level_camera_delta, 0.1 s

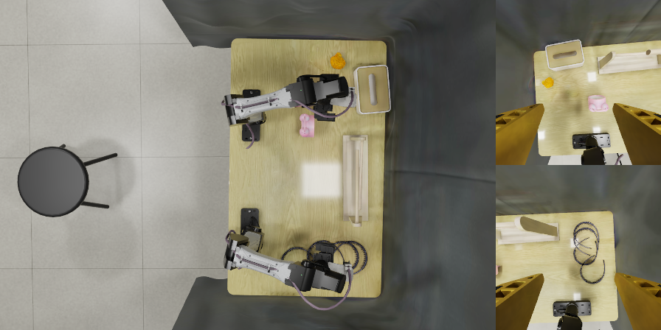R 238 1727 -388, 44 90 -1, -4 1 -100, 94. L 247 1721 158, 47 88 -2, -8 2 -100, 94. Camera 2028, -2 100 -3, 100 2 0

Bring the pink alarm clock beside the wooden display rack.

L497519494505522504500
